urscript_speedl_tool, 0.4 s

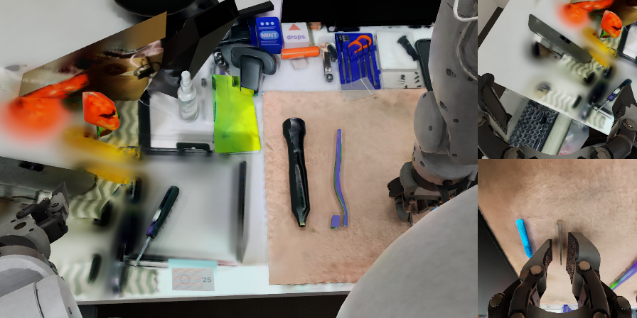R 264 828 387, 0 100 1, -100 0 -2, 16. L -265 620 285, -37 57 73, 89 1 45, 121. Camera 842, 0 87 50, 100 0 0

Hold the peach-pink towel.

speedl(in_tool([-0.002, 0.001, -0.005, 0.00, 0.00, 0.00]), a=5) # right
rq_move(219) # right
speedl(in_tool([0.000, 0.000, 0.000, 0.00, 0.00, 0.00]), a=5) # left
rq_move(0) # left
